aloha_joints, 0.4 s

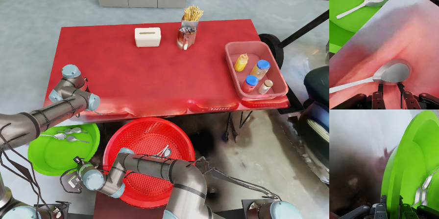R joints 158 -23 59 -166 -102 111, 282 413 -28, 43 50 -75, 57 49 66, 18. L joints 69 -58 99 -130 -90 20, 628 406 15, 0 0 -100, 64 77 -1, 26. Camera -2 -2 1078, 49 -4 -87, -2 -100 3
[1.212, -1.015, 1.719, -2.274, -1.577, 0.342, 0.29, 2.764, -0.399, 1.030, -2.895, -1.785, 1.938, 0.21]

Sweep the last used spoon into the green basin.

[1.235, -1.075, 1.820, -2.316, -1.576, 0.363, 0.30, 2.764, -0.399, 1.030, -2.895, -1.785, 1.938, 0.00]
